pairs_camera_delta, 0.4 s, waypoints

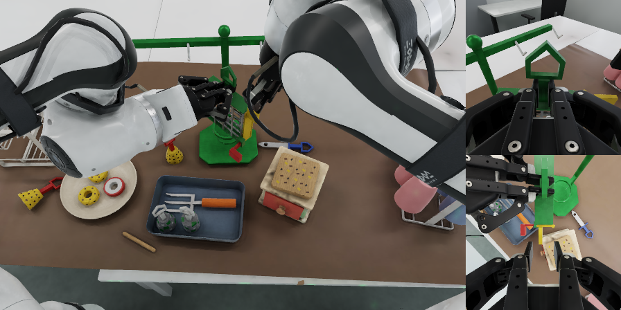R 56 -100 570, -17 36 92, 68 -63 37, 32. L -10 -139 626, 64 -41 65, 73 58 -35, 13. Camera 856, 0 -52 -85

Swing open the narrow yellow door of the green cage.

R: position x=-9 y=+19 z=+37 rotation rx=+2.4 ry=-2.3 rz=+1.6 | L: position x=+0 y=+1 z=+1 rotation rx=-0.1 ry=+0.0 rz=+0.0 grip=-13
